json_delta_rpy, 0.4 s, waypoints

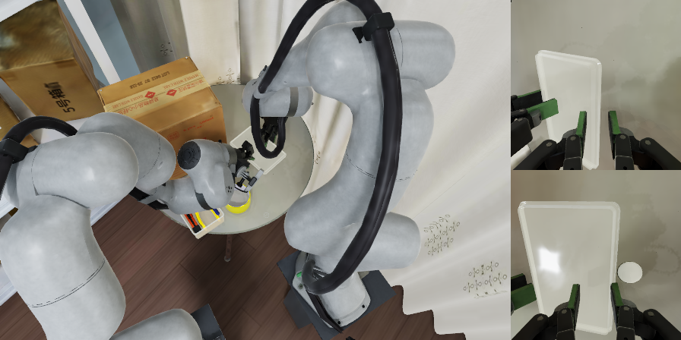R 439 -316 23, -7 22 -97, 29 -93 -23, 40. L 407 -220 22, 17 -55 -82, -24 78 -58, 29. Camera -84 33 988, 41 -24 -88, -50 -87 0

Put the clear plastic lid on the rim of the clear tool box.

{"right": {"position": {"x": 2.4, "y": -7.0, "z": 2.1}, "rotation": {"roll": -0.2, "pitch": -0.1, "yaw": 0.0}}, "left": {"position": {"x": 5.1, "y": -3.9, "z": 3.2}, "rotation": {"roll": -0.1, "pitch": 0.0, "yaw": 0.2}, "grip": 0.33}}
